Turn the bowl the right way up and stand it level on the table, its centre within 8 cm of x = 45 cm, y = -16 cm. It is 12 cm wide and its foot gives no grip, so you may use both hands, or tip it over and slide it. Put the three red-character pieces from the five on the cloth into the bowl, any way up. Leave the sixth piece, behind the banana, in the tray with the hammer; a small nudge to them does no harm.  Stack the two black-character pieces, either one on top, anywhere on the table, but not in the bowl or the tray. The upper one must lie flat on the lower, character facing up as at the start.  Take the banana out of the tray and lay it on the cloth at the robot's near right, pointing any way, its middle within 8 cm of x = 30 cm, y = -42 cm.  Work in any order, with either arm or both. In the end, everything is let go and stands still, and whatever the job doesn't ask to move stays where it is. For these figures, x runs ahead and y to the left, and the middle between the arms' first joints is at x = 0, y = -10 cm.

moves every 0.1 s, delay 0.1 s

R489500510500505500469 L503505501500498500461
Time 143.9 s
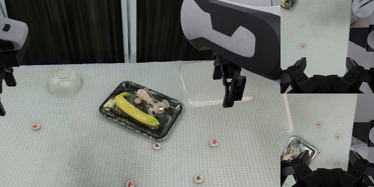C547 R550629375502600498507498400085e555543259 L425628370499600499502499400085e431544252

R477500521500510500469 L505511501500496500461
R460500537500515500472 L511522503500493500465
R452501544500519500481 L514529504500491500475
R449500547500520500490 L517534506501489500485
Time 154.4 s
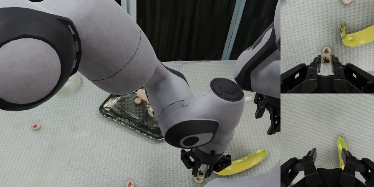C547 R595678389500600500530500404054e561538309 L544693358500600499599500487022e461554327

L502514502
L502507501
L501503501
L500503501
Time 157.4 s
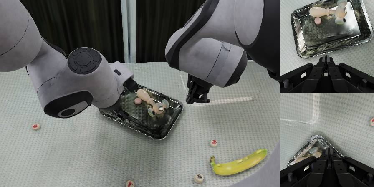C547 R539679416478597512522517404001e554542323 L481681406516592535568516428001e434544323

R443504531504502506499 L446502540510517498499
R443504530504503507499 L447501541510518498499
R444503531505503507499 L455503535508516498499
R469504519503502504499 L470501526506511499499e437522511
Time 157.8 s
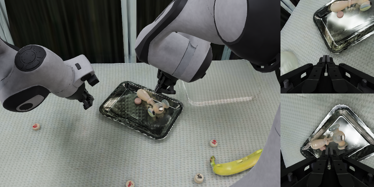C547 R515680428469593519517525405001e550546333 L459682421526587543550526417001e418551332

R468504519502502503499 L474503523505510499499e430528502
R483502511 L478498520505509499499e435526493
R462502520503501504499 L467498528506511498499e413543484
R478504511502501503499 L469497522505509498499e436534483
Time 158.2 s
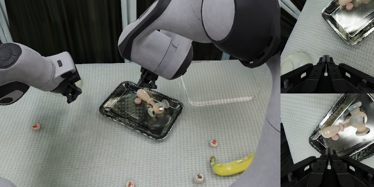C547 R502680435465591522514528405001e548551339 L448683431532583545538532414001e393562334

R465503520503502504499 L466501524506512499499e435549481
R480503512 L478497521505509499499
R462503520503502504499 L468498526505510498499
R479503512501501502499 L481499515504509499499
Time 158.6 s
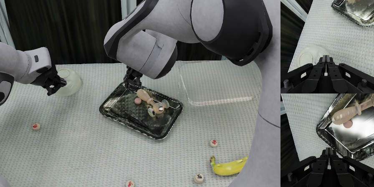C547 R489681441461588525511532406001e545555345 L434683440540579547527539412001e369580327

R465503521503501504499 L468497527506510498499
R480503512501501502499 L478498517505508500499e484529491
R464504519503502504499 L468498525506510499499
R455504524503502505499 L463498529508514500499
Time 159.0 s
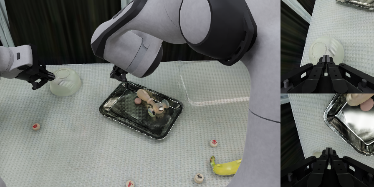C547 R478681447457586528509535407001e542561350 L423683448547575547515545412001e358597321

R443503531504502507499 L461496531506511498499
R446505529504502506499 L470500520504508498499
R467505521503502503499 L495496508502504500499
R477503515502502502499 L500493505
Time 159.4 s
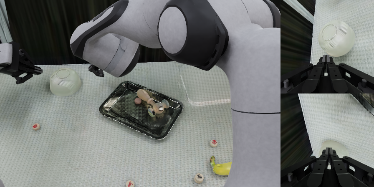C547 R457682457450580533503540408001e535571357 L410684457554571545504552415001e354612319

R490502506 L499497501
R498502503 L498498499e500494500
R502503500 L498498499e500494500
R501502500 L499498500
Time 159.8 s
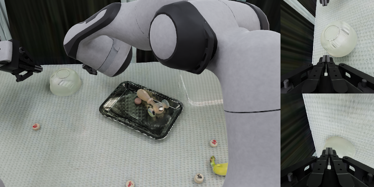C547 R453682460449579534501541409001e532574358 L410683458554571545503552415001e355611320

R500502499
R500502499
R500502500
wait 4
R498516500 L502514500
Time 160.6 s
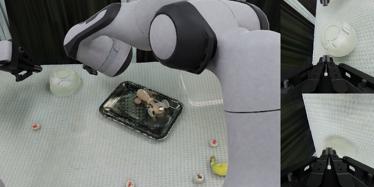C547 R453683459449579534501541409001e532575359 L410683458554571545503552415001e355611320

R496529501 L504528501
R494539502 L507538502
R493536503 L507537504
R490519503 L507521503e506501512
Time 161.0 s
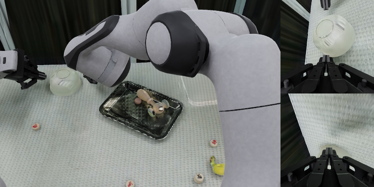C547 R451695459450579534501540409001e530582362 L412694458554571545503552415001e356615323

R488507502 L508507502e505492510
R487498501 L511498500
R488499499 L511499499
R489500498 L512501498
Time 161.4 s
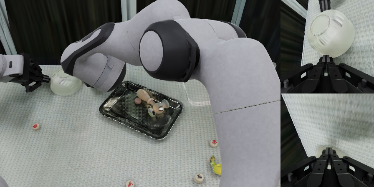C547 R448698460450579535501541409001e528587364 L414698459553571546503552415001e358615326

R490500497 L512501498
R491500497 L513499498
R491500497 L513499498
R491500497 L513499498
R491500497 L513499498
R491499497 L513499498
R491499497 L513499498
R491498497 L513497498
R491496496 L513495498
R491492495496500502499 L513491496497501497499
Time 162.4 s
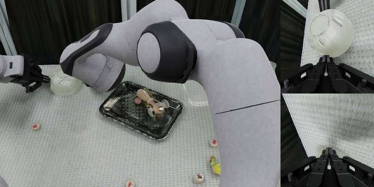C547 R448698461451579536501542409001e527586363 L414698459553571546504553415001e358614326

R491488493493501503499 L513489494494500496499
R492485488489502505499 L513487490489499494499
R493485485486504506499 L514487488486498494499
R495486480483505506499 L516486484484498493499e503480502
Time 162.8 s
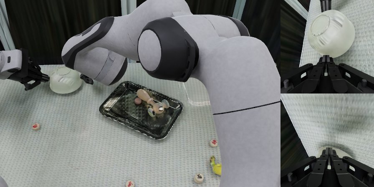C547 R449695459449581529496531405001e528583362 L414695457555573540508543410001e358611326

R496484478482506506499 L517485483483497492499
R497484474482506505499 L518485478482496493499
R498485472482507505499 L519485477482496493499
R500487469481508505499 L521488473482496494499
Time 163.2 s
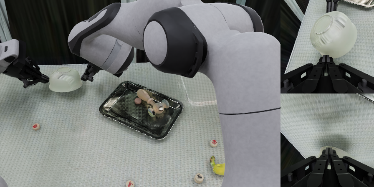C547 R452690451447583514484506401001e530575359 L417690450559576525517519403001e358603325

R500488468482508505499 L521490472481496494499
R502490466482508505499 L523492470481495495499
R502491465482509504499 L524491470482495495499
R504492463482509504499 L525492468482495496499
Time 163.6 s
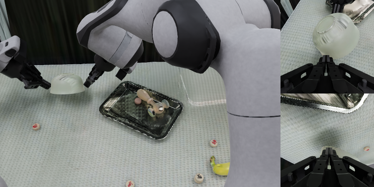C547 R456687439444583499471479407001e534568355 L421687439563577510525491404001e359596324

R505491463482509503499 L526493467482495497499e507479499
R506491463482510503499 L528493467482495498499e509477501
R507491463482510503499 L529494467482495498499
R508493463483510502499 L530496466481495499499
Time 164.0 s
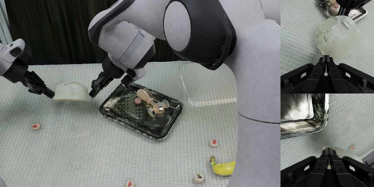C547 R463685426441580486458456421001e538562350 L428685426564576495533467412001e362589323

R509493463482509502499 L531497467482494499499
R510493465482510501499 L532497467482495501499
R511493465482510502499 L534496468482495501499
R512495467483510501499 L535498469481495502499e516482510
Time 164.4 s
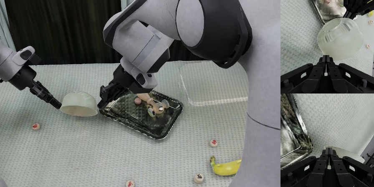C547 R472684411439575475447438442001e542557346 L436684413565574481540446426001e365583323

R512495467482509500499 L535499470482494503499e518482511
R513495469482509500499 L535499470482495504499
R513495471482509500499 L535498471482495504499
R513496472482509500499 L536500473482495504499
